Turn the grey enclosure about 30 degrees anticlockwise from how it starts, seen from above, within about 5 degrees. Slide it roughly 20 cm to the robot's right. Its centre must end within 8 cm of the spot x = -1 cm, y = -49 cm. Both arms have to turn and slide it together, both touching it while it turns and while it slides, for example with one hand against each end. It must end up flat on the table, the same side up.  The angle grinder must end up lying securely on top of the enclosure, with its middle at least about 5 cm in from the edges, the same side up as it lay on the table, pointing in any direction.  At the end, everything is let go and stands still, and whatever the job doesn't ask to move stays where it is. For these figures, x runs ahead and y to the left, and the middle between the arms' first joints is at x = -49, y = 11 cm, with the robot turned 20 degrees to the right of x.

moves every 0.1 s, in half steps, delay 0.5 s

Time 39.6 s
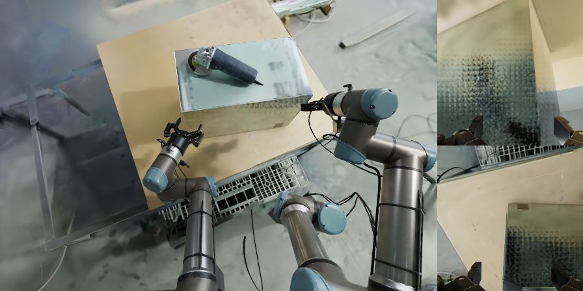C573 R592683349493588546401500484088 L474703341529543586405500532088

hold
hold
hold
hold
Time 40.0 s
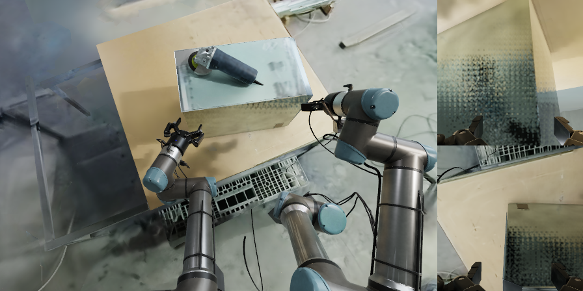C573 R592683349493588546401500484088 L474703341529543586405500532088

hold
hold
hold
hold
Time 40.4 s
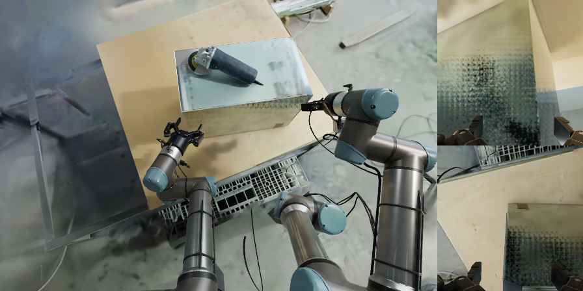C573 R592683349493588546401500484088 L474703341529543586405500532088

hold
hold
hold
hold
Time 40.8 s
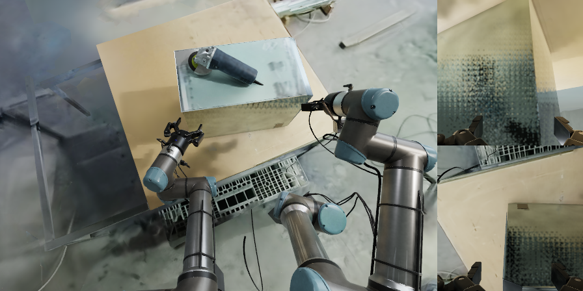C573 R592683349493588546401500484088 L474703341529543586405500532088

done
